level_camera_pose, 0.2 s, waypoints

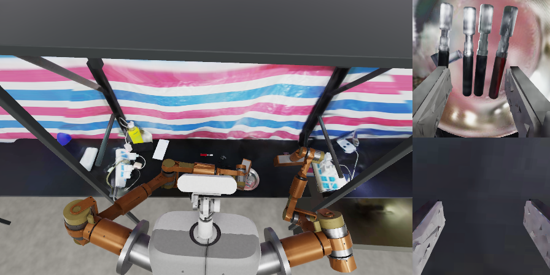R 444 1162 587, 2 97 26, 100 -3 6, 44. L 217 1213 522, 21 96 21, -35 27 -90, 29. Camera 1280, 0 83 56, 100 0 0
R611790397502597526600497506044 L554803380521596521465527410029

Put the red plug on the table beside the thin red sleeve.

L551799384520596517471522407033
